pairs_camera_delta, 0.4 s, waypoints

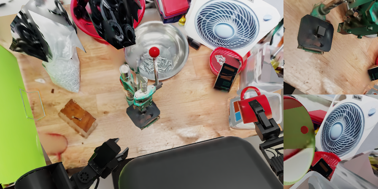R 405 44 721, -20 -78 60, 44 48 76, 90. L -77 186 696, 44 -26 86, 73 66 -17, 39. Camera 950, 0 -25 -97

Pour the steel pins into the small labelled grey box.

R: position x=+29 y=-22 z=+3 rotation rx=-5.7 ry=-26.1 rz=+20.0 grip=-22 | L: position x=+0 y=+0 z=+0 rotation rx=+0.0 ry=-0.1 rz=+0.0 grip=+1
